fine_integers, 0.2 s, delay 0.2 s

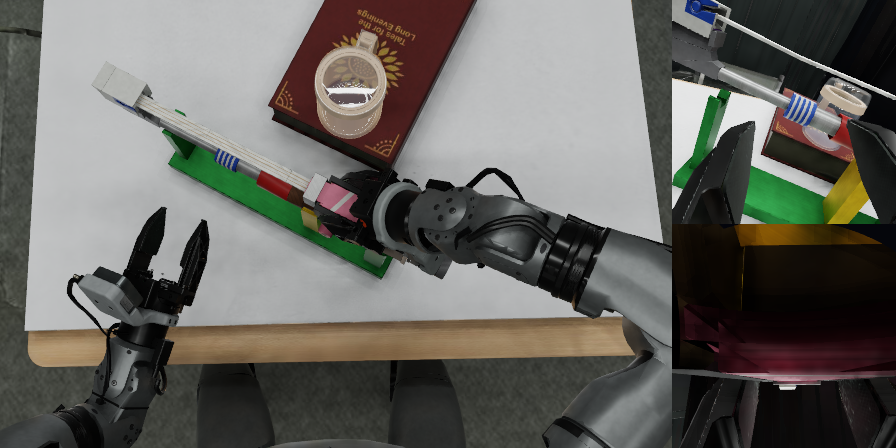R 290 -19 189, 32 59 -74, -86 50 2, 40. L 279 147 160, 93 -36 11, -37 -83 41, 52. Camera 125 -11 952, 18 -1 -98, -4 -100 0
29028,-1938,18905,-12220,21431,4968,3999,27925,14742,16027,17836,517,18293,5223

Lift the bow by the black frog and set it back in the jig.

30044,-1747,18725,-11982,20984,4761,0,27924,14743,16021,17850,511,18285,5132
